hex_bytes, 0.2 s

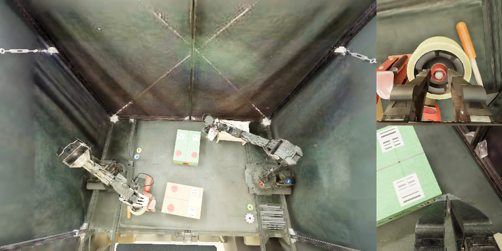R 111 1015 469, -63 71 32, 46 1 89, 0. L -289 1049 10, -5 99 -16, -98 -2 20, 24. Camera 1137, 1 90 44, 100 -1 0

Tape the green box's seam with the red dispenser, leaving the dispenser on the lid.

800800800800800800FFF8237F86A6804965805FFF
